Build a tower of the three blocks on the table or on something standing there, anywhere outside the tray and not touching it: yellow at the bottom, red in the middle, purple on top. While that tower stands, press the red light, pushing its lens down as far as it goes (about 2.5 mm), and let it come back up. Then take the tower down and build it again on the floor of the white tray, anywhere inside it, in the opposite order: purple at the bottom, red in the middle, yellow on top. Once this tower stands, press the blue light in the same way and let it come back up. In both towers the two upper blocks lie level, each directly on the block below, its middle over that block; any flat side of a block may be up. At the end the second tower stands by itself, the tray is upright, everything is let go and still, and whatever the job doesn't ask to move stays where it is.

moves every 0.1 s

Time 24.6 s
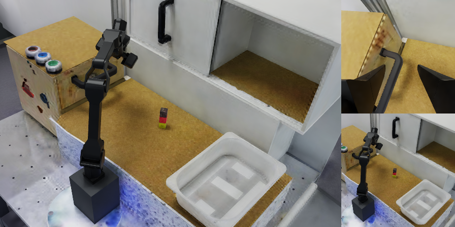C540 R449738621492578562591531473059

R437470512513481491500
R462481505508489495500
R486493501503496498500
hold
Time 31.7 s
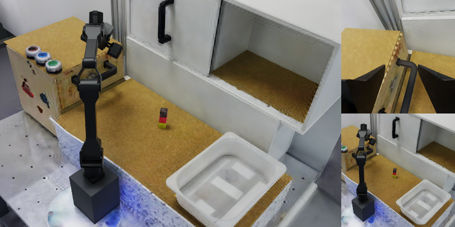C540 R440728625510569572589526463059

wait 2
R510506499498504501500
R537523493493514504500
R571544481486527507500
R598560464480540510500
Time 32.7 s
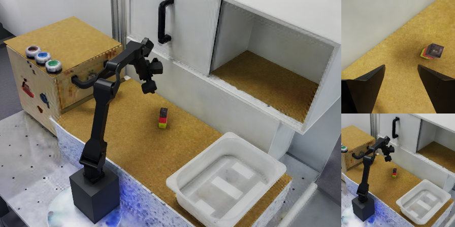C540 R499762589535593512513508401059

R549534429486536506500
R526520454491522504500
R510508480496509502500
R501502497
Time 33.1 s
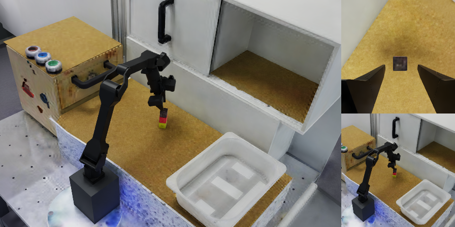C540 R509769573531595493486497401059

hold
hold
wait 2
R501506500
R502511500
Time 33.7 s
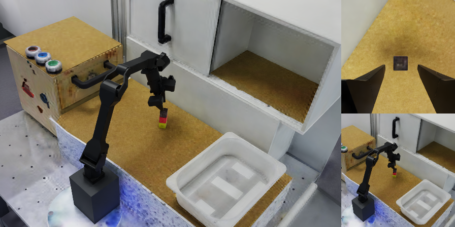C540 R509770573531595493486497401059

R502514500
R502514500
R502513500
R502514500
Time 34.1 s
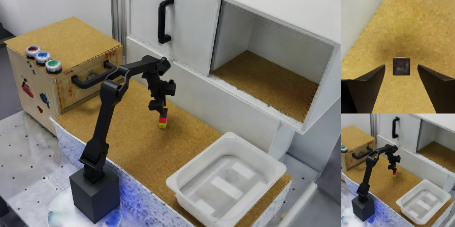C540 R510776573531595493486497401059

R500509500
R500508500500501500491
R501508500500501500491
R501508500
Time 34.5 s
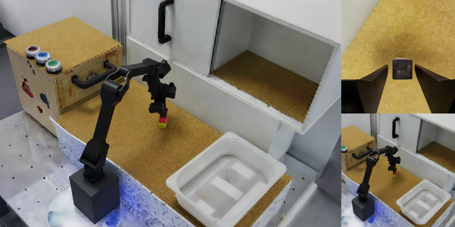C540 R510779573531595493486497401048

R500505500500500500469
R500502500500500500466
R500501500500500500482
R500500500500500500490
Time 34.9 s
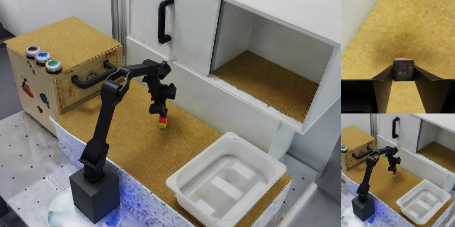C540 R510780573531595493486497401028

R499494500500500500490
R500489500500500500490
R500485500
R500484500
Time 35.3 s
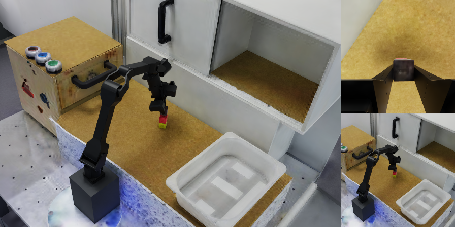C540 R510776573531595493486497401028

R500485500
R500485500
R500491501
R500497500
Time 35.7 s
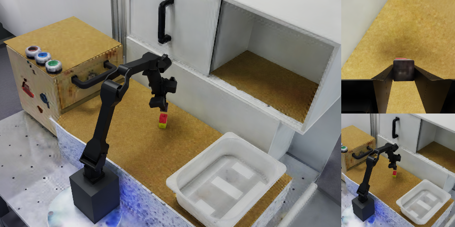C540 R510771573531595493486497401028

hold
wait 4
R506497497501501500490
R523491488503503498490
R545481475506507496490
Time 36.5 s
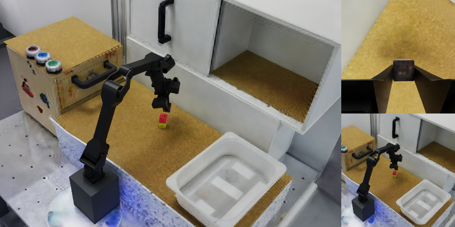C540 R516769570532594494483500402028

R562473460507510494490
R570466445508511492490
R570464433507512490490
R563462428506512488490
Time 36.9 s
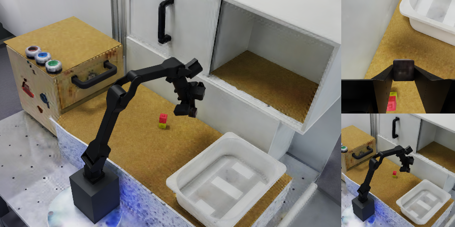C540 R544756547542591498468513406028

R550465430503510489490
R536471441502508491490
R521482462501505495490
R508493484500502498490
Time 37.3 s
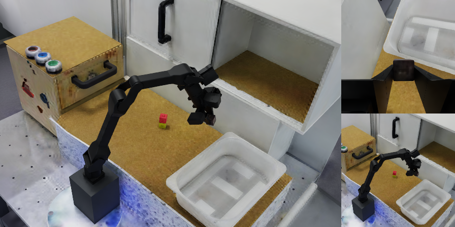C540 R557747527551586495460519410028

R501498498
hold
hold
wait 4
R507508491499502501490
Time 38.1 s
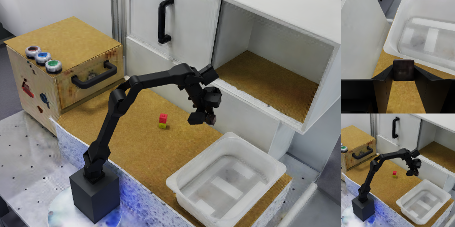C540 R557747527551586495460519410028

R523530468497505506490
R538558437494508511490
R542579412494510515490
R532587402495511516490
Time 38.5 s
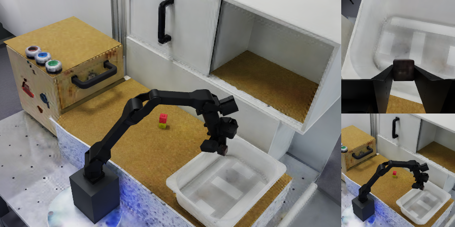C540 R570771500536592484448505415028

R517577412498510514490
R506552441499506510490
R502521477500502504490
R501504497
